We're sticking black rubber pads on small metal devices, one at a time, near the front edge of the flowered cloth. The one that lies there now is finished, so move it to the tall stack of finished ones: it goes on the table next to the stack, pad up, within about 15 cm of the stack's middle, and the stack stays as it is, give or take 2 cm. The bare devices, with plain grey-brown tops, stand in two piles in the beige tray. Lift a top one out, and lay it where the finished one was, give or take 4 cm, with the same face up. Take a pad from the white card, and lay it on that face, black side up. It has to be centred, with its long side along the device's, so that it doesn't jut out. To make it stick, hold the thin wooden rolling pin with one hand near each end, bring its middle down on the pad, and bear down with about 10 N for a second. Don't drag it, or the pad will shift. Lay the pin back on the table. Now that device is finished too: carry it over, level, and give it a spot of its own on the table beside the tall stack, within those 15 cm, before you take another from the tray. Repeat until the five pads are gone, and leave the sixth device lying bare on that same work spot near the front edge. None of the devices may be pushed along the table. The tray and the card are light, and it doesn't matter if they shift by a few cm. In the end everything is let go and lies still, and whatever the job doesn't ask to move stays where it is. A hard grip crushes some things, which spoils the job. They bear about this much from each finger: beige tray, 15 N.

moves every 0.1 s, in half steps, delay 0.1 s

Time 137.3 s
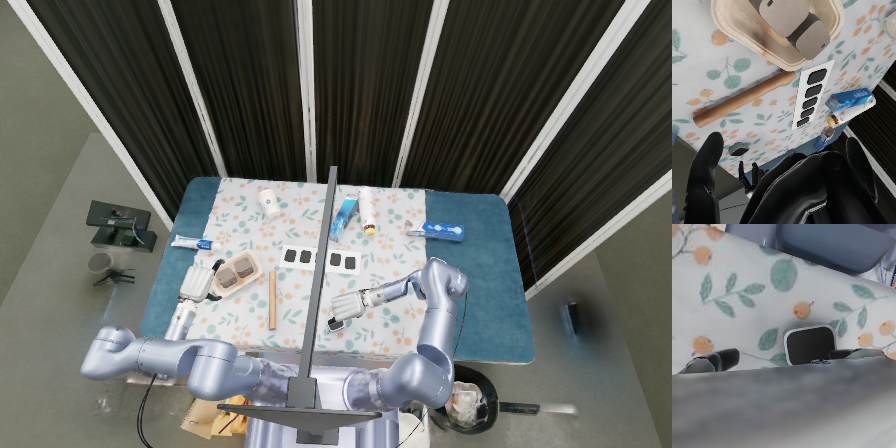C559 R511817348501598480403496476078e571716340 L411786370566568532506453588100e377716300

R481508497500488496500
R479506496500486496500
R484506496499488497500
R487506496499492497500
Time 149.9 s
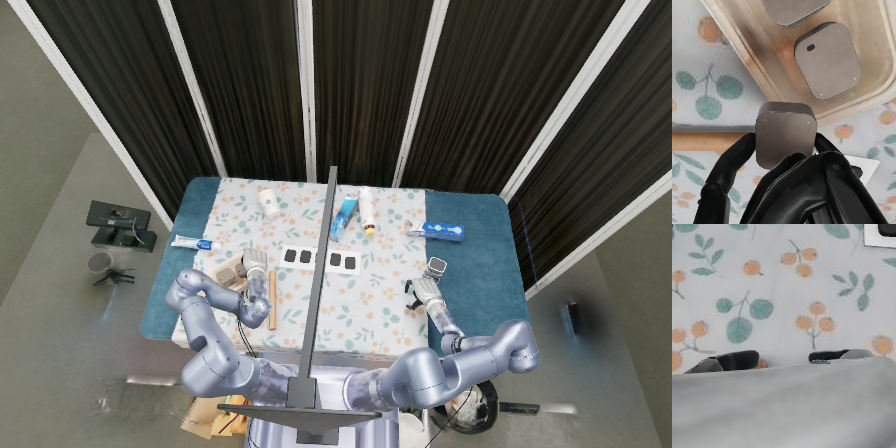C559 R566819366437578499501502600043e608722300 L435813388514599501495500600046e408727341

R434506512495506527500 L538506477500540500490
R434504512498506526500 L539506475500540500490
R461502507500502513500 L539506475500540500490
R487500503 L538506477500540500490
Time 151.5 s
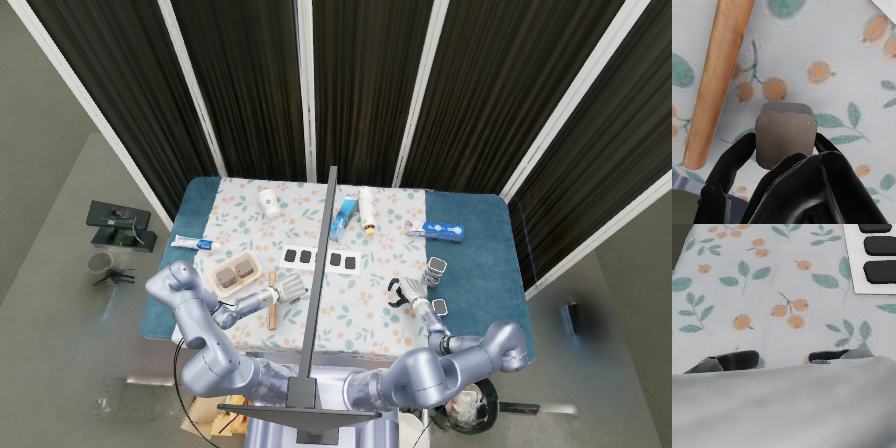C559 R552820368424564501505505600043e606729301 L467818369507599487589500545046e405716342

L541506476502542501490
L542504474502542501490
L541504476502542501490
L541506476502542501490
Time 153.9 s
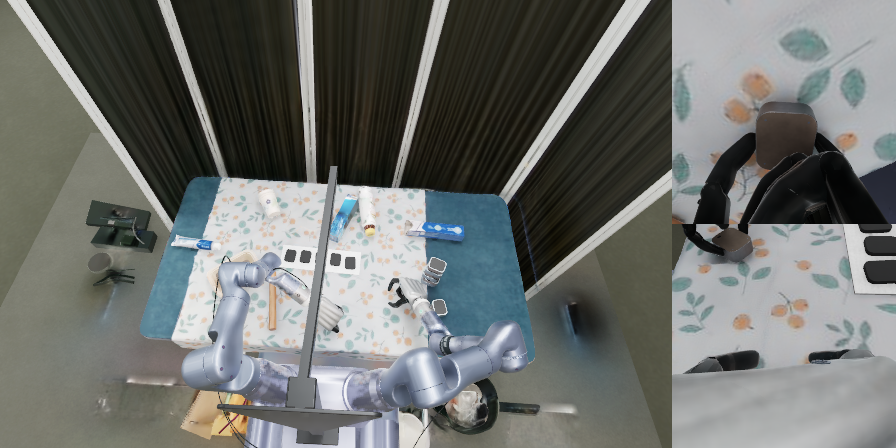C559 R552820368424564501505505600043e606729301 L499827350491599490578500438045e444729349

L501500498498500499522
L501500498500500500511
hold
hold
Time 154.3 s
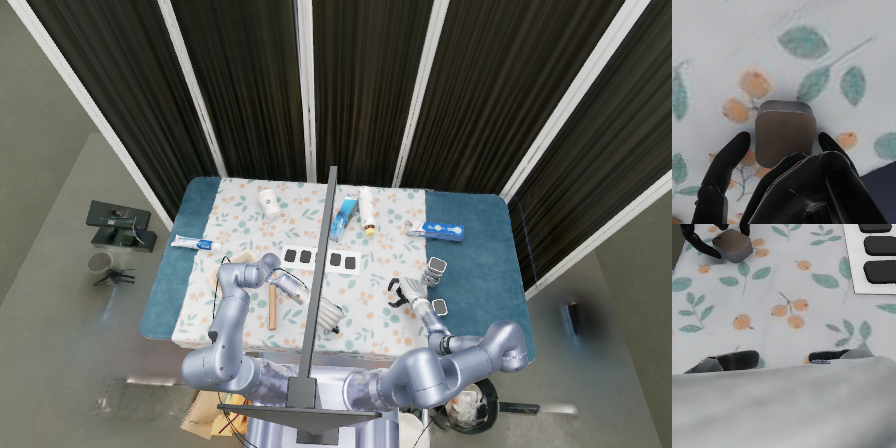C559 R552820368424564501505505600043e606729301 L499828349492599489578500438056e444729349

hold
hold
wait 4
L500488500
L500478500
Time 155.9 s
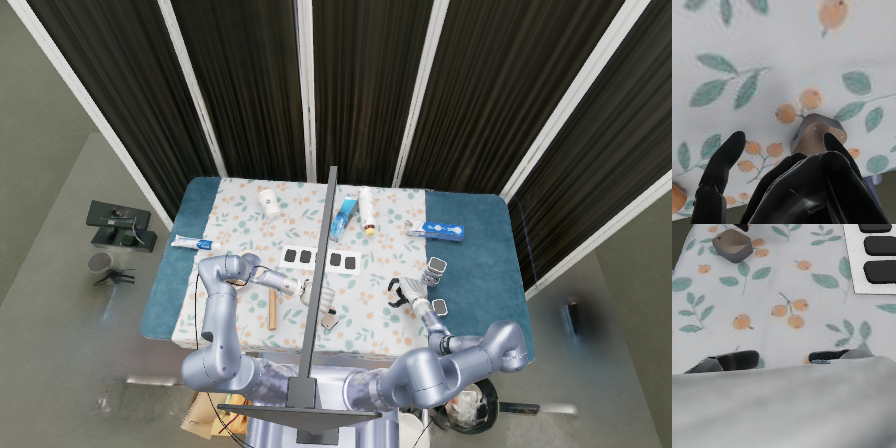C559 R552820368424564501505505600043e606729301 L492820361500598480595494470064e432722351

L470500543490462497500
L471502544493462496500
L470502541492460498500
L472502542490460497500
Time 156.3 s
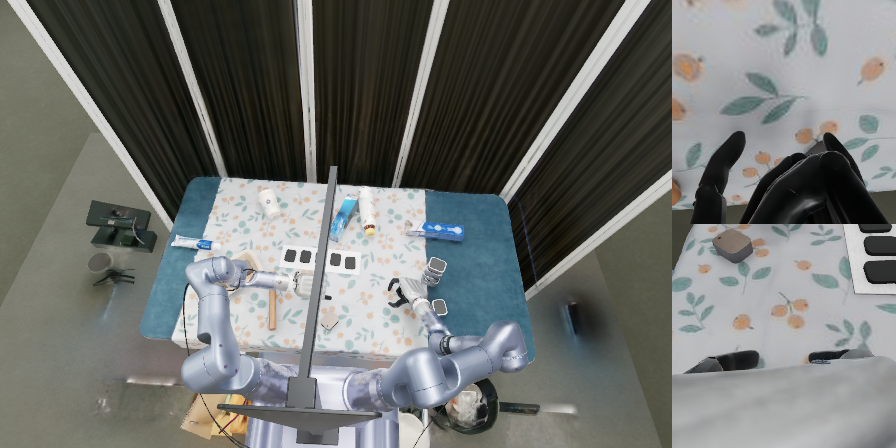C559 R552820368424564501505505600043e606729301 L487820370509597475600491497064e425722350

L471500544490462497500
L472502542492462498500
L472502542493460496500
L471502539491460496500
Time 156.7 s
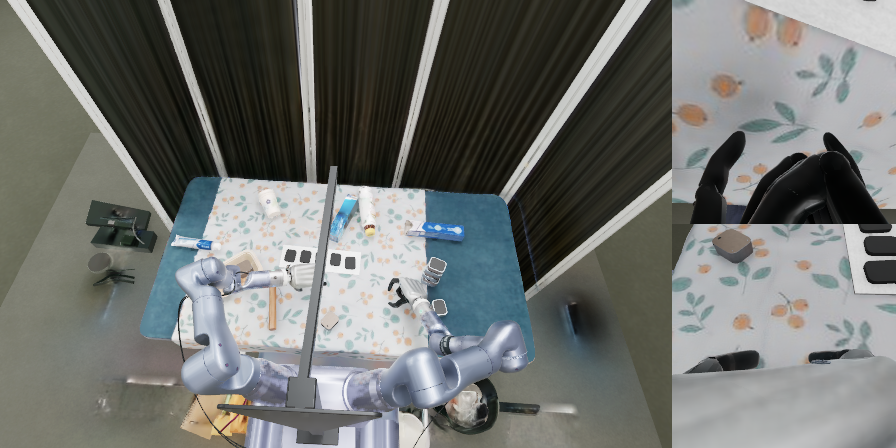C559 R552820368424564501505505600043e606729301 L482820379518595474596489525065e419722348

L470502541490462497500
L472500542490462497500
L472502542490460497500
L470502541490460497500
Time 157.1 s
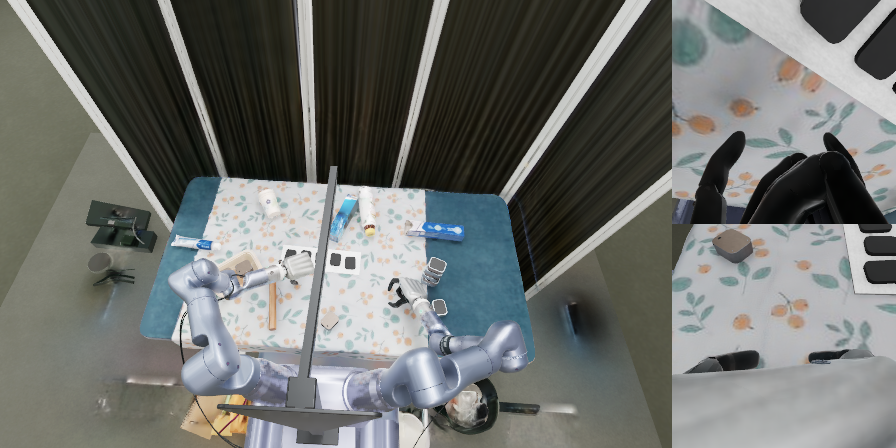C559 R552820368424564501505505600043e606729301 L476820388527593474585490551065e415722346

L470502541491460496500
L472502542491460496500
L473502540490462497500
L474502538491462496500
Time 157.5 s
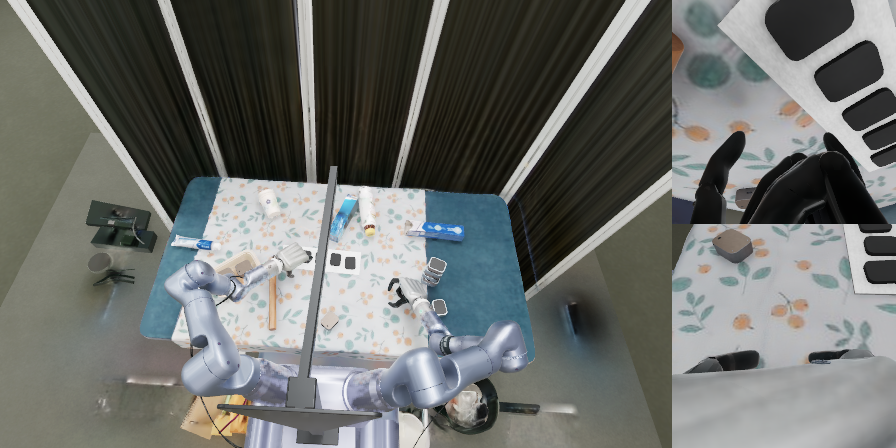C559 R552820368424564501505505600043e606729301 L471820397536591477568492573065e413722345

L473500540491460496500
L474502538489460495500
L487502521493478496500
L490502520495480497500
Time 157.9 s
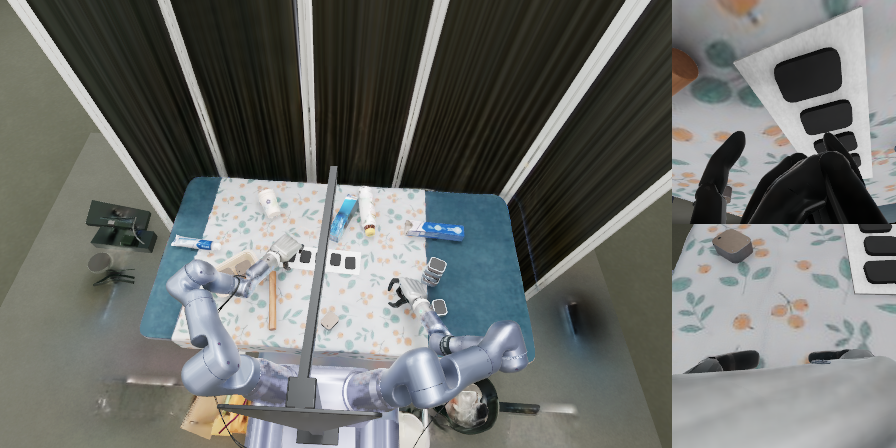C559 R552820368424564501505505600043e606729301 L465820405543589483547495588065e413722345

L486502524494476499500
L487500525495476497500
L493500514497488496500
L495502511498490499500
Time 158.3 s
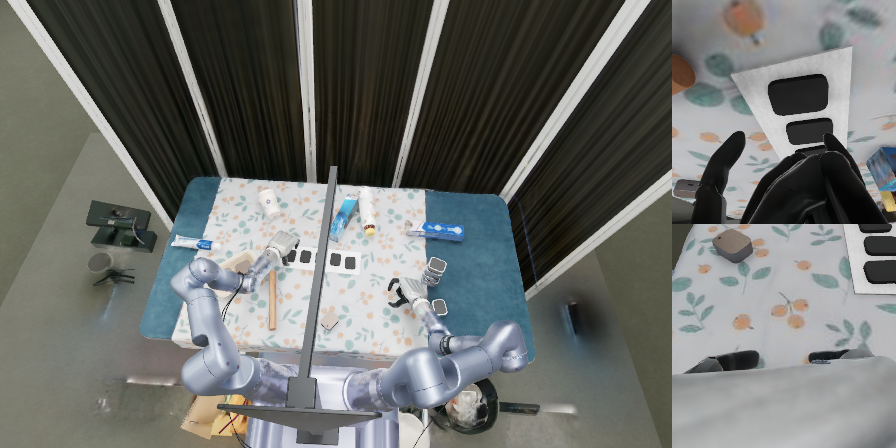C559 R552820368424564501505505600043e606729301 L463820409546588486534497594065e416722347

L492502512498488499500
L494500513496488498500
L492500512498488499500
L494500513498490499500
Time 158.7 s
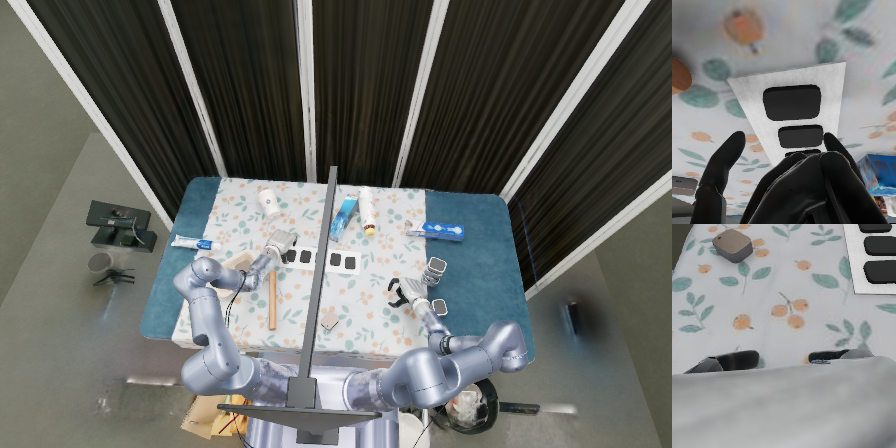C559 R552820368424564501505505600043e606729301 L461821412548587488526499597065e417722347

L494500513498490499500
L495500511498490499500
L498502504
hold
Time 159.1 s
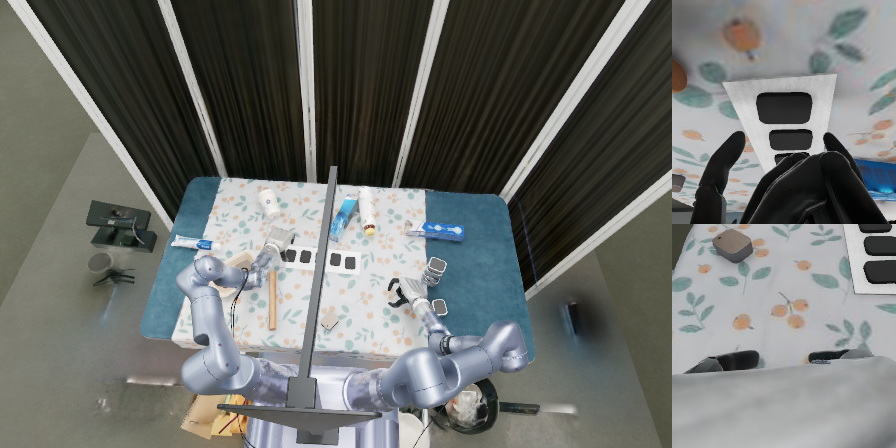C559 R552820368424564501505505600043e606729301 L460821414549587490519500598065e419721348

hold
hold
L500512500
L500522500
L499518497
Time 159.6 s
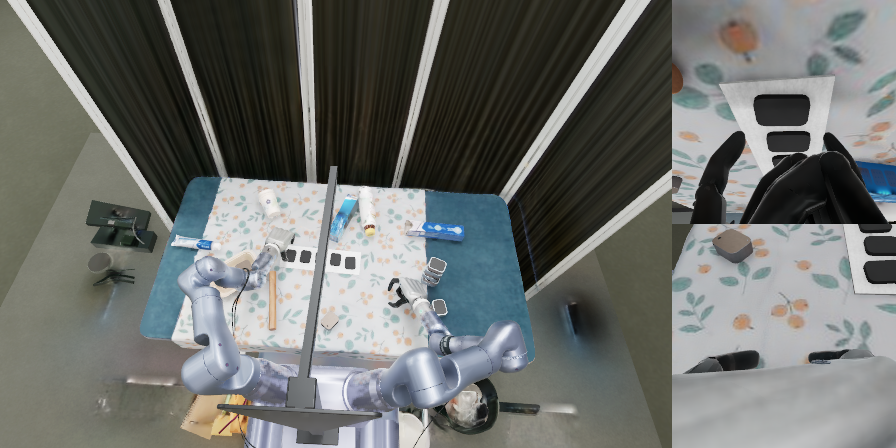C559 R552820368424564501505505600043e606729301 L460822414549587491519500598065e419723348

L499518497
L498520499
L500522496
L497512496
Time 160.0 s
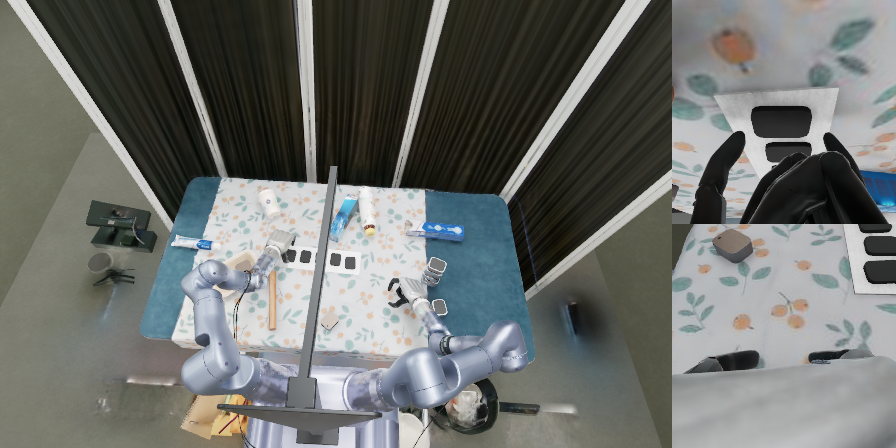C559 R552820368424564501505505600043e606729301 L460825414549587491519500598065e420726347

L496510498
L496514498
L499518497
L499518497
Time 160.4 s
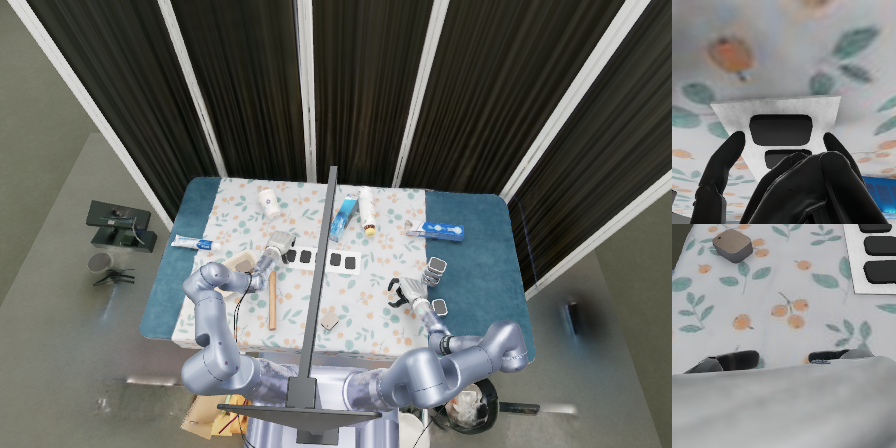C559 R552820368424564501505505600043e606729301 L460827414549587491519500598065e421728347

L497512496
L497506496500500500494
L498506495497500501494
L496506494497500501488
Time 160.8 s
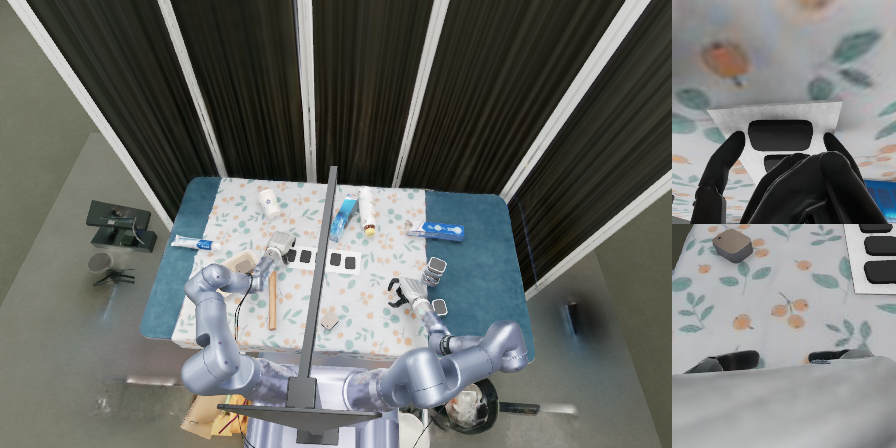C559 R552820368424564501505505600043e606729301 L460829415549587491519499598065e421730346

L496506494497500501488
L498506495498500499488
L497504496498500499488
L497504496499500502488
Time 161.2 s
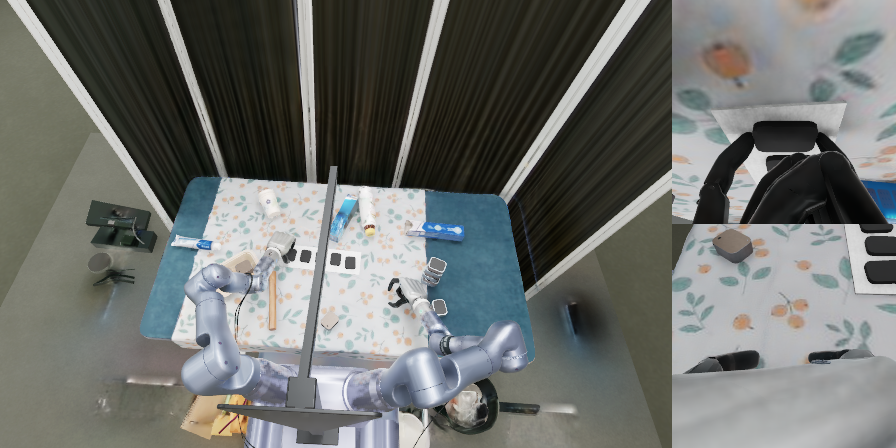C559 R552820368424564501505505600043e606729301 L460829414549587491519499598050e421730346

L497504496499500502494
L497504496498500499494
L497504496498500499494
L497504496499500502504
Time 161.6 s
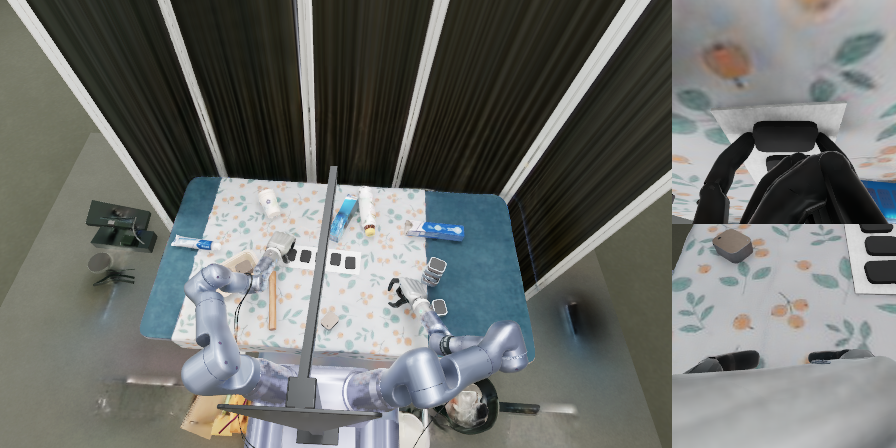C559 R552820368424564501505505600043e606729301 L460829414549586491519499598050e421730346

L497504496
L499504497
L499504497
L500504496
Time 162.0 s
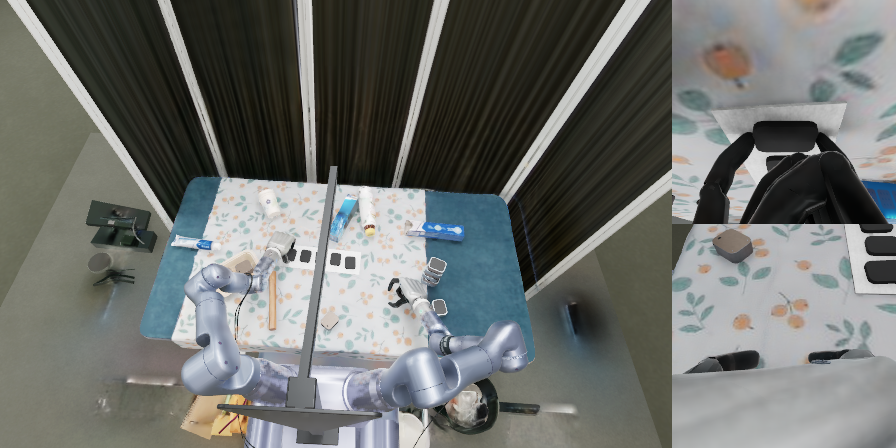C559 R552820368424564501505505600043e606729301 L460829414549587491519499598050e421729346

L500504496
L500504496
L500504496
L500504496
L500504496
L500504496
L500504496
L500492496498500499490
L500480496
L508470488500510500490
L515460483504518502490
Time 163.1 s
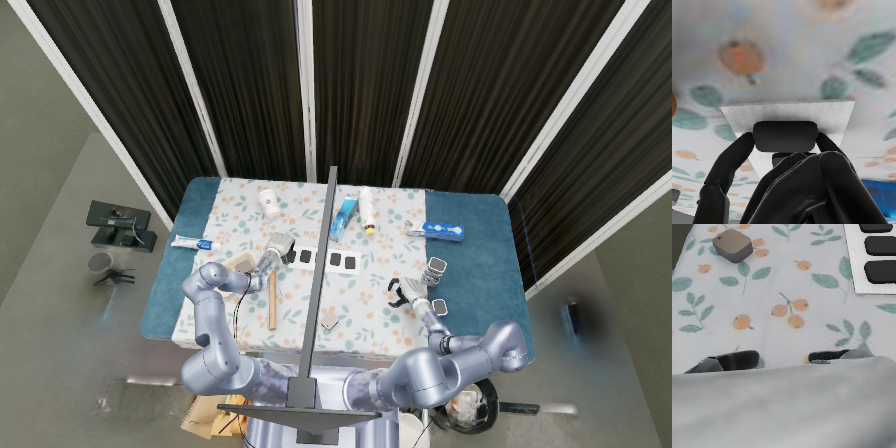C559 R552820368424564501505505600043e606729301 L460827412549586489520501598050e420727346

L525468463504530502490
L531478451503536499490
L534488445502538501490
L534492445502538501490
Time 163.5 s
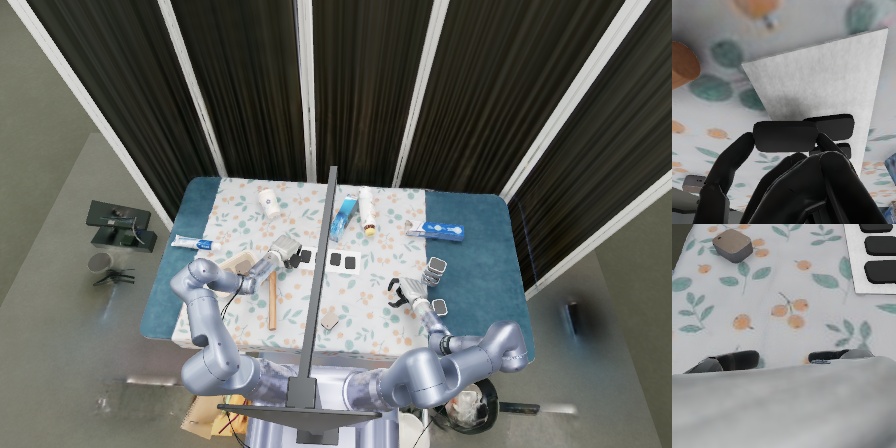C559 R552820368424564501505505600043e606729301 L466822403546586479540501592050e415722346

L535492444502534501490
L533492443504530502490
L538492443503524499490
L537492445503520499490
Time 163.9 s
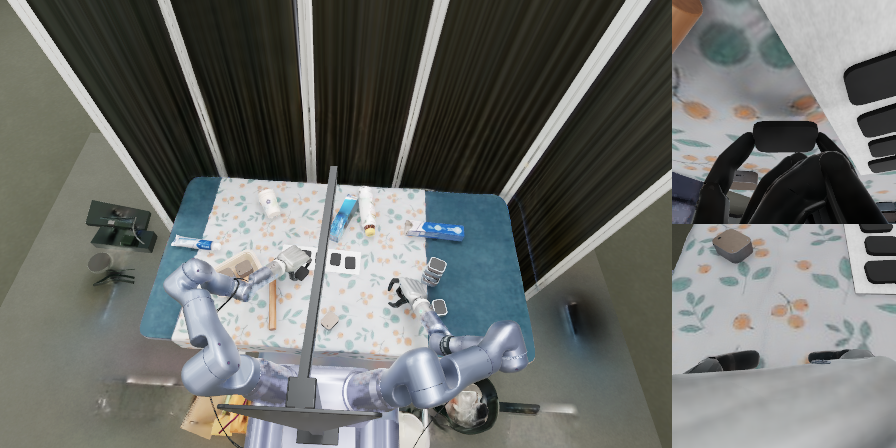C559 R552820368424564501505505600043e606729301 L473822391540586469560501580050e412721345

L537492445503512499490
L539490446503508499490
L541490445
L541490445
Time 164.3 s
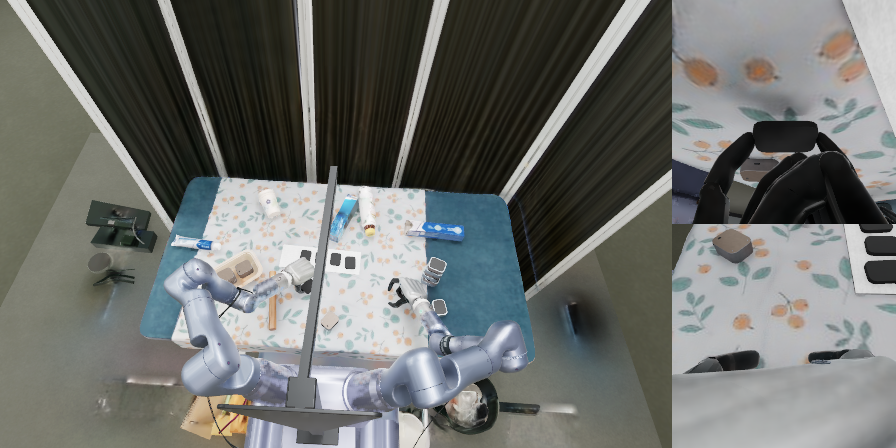C559 R552820368424564501505505600043e606729301 L480821378536587466567501574050e413721345

L539492444
L539492444
L539492444
L541492445
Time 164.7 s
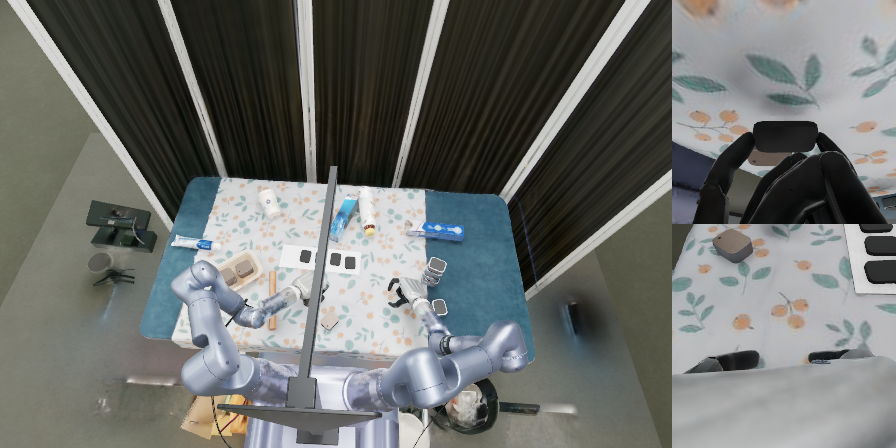C559 R552820368424564501505505600043e606729301 L488821366536587466567501574050e416725346

L538492447
L533494456
L525496468
L520500474
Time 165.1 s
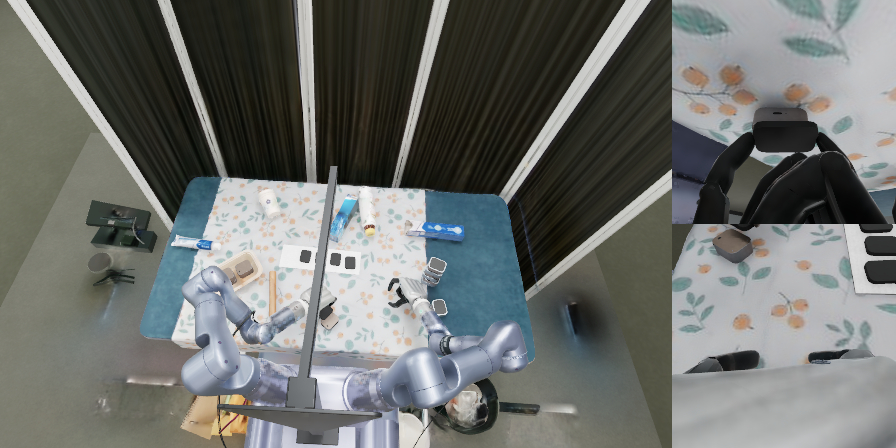C559 R552820368424564501505505600043e606729301 L494820355536587466567501574050e420732345

L516502481
L513502484
L510502489
L508502493
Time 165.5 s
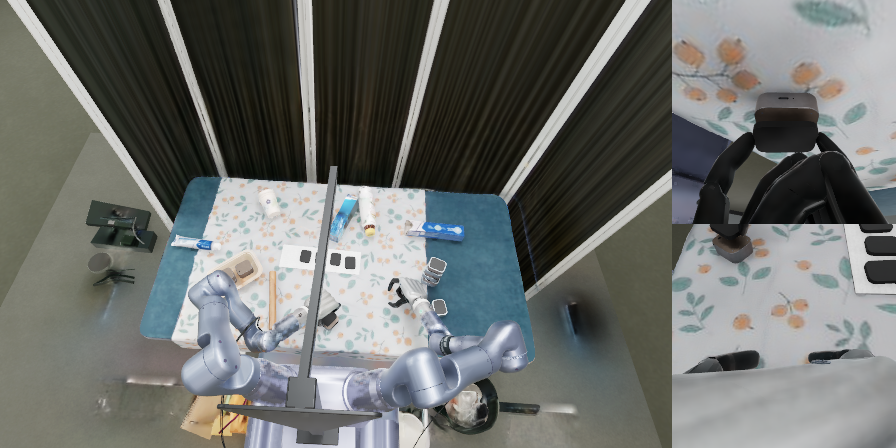C559 R552820368424564501505505600043e606729301 L498821350537587466567501574050e423736344

L503504499
L499508506
L499510506
L500510504
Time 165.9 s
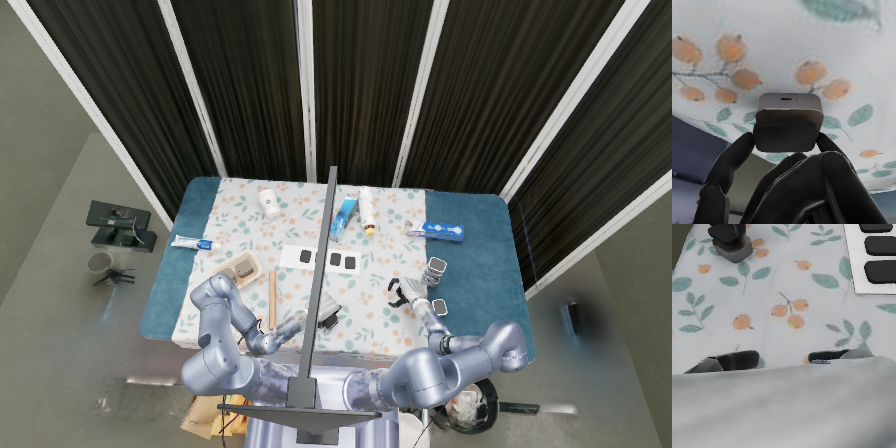C559 R552820368424564501505505600043e606729301 L498823349537587466567501574050e424738343

L501506503
L503500504
L503496504
L502496505
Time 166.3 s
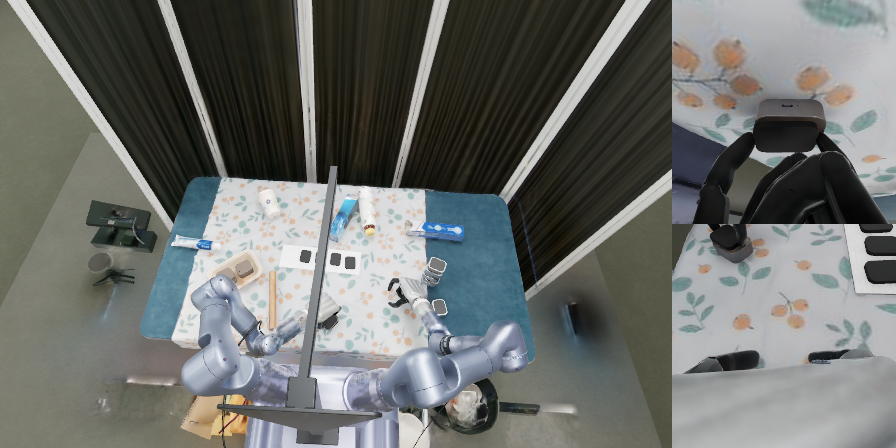C559 R552820368424564501505505600043e606729301 L498824349537587466567501574050e424739343

L502496505
L502496505
L502496505
L500498504
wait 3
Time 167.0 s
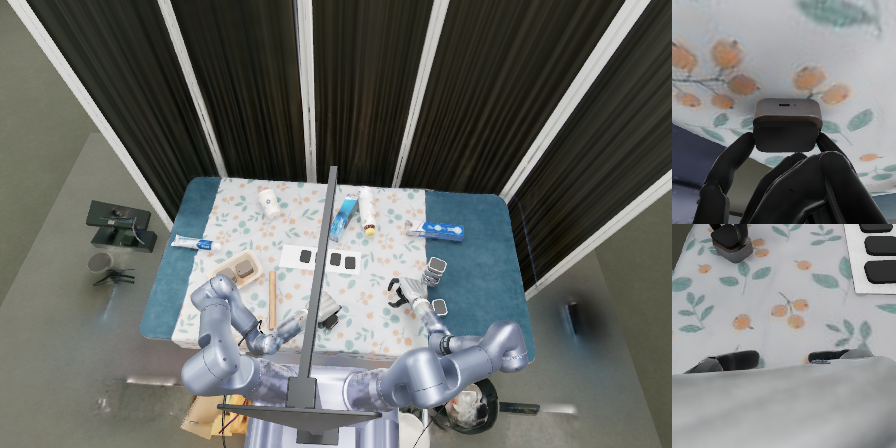C559 R552820368424564501505505600043e606729301 L498824349537587467567500574050e424739343

hold
L502500501
L504498502
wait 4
L501500498498500499514
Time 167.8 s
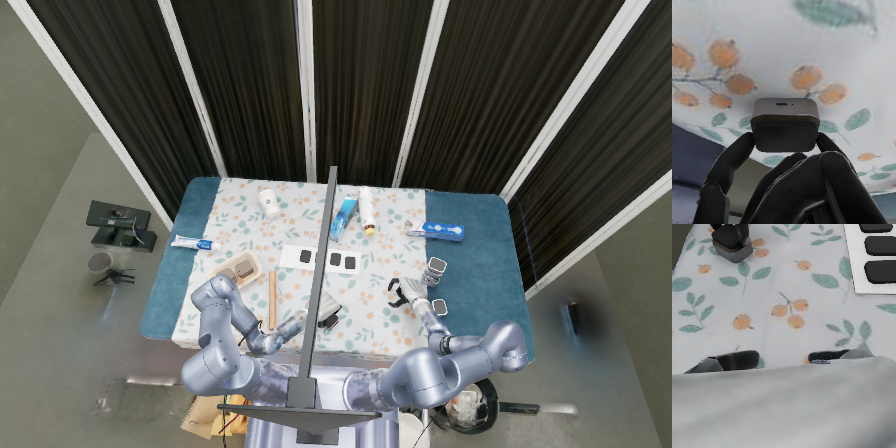C559 R552820368424564501505505600043e606729301 L498824350537587467567500575050e424738343

hold
L500500500500500500496
L500500500500500500493
hold
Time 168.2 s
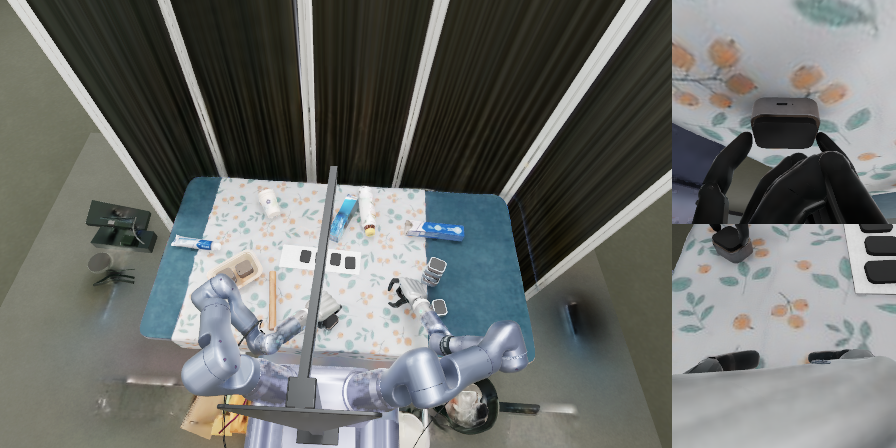C559 R552820368424564501505505600043e606729301 L498824350537587467567500574053e424738343

hold
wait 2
L500500500500500500516
L500500500500500500516
L500500500500500500508
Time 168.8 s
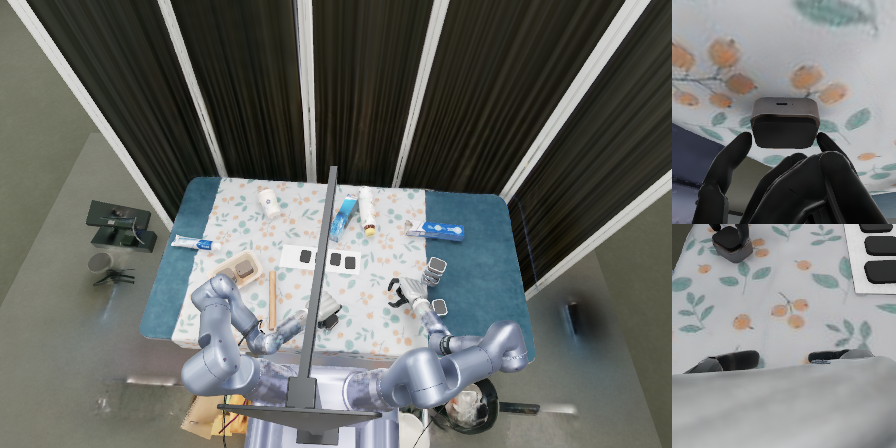C559 R552820368424564501505505600043e606729301 L498824350537587467567500575056e424738343

hold
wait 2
L500490500
L500478500
L482476509502508501500
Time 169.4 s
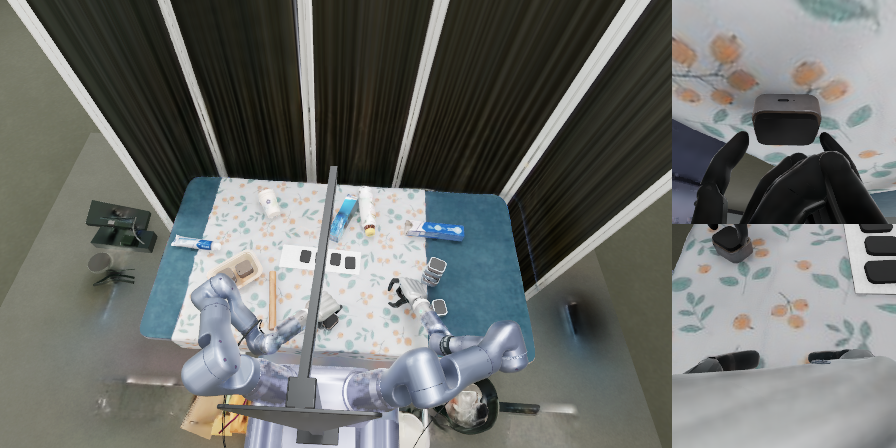C559 R552820368424564501505505600043e606729301 L499823349537586466567500574059e423737343

L464480518505514503500
L443490525509522504480
L437496522507526504480
L428502527508528506492
